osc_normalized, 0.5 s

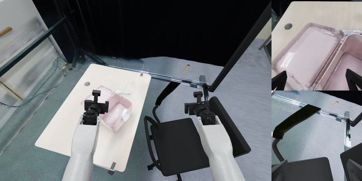R 597 -300 178, 78 -9 -62, 0 -99 14, 89. L 602 294 199, 81 8 -59, -2 -99 -16, 89. Base. Camera 159 59 910, 60 0 -80, 0 -100 -1

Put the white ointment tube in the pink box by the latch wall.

[0.000, 0.000, 0.000, 0.000, 0.000, 0.000, -0.98, 0.000, 0.000, 0.000, 0.000, 0.000, 0.000, -0.98, 0.153, 0.040, -0.076]
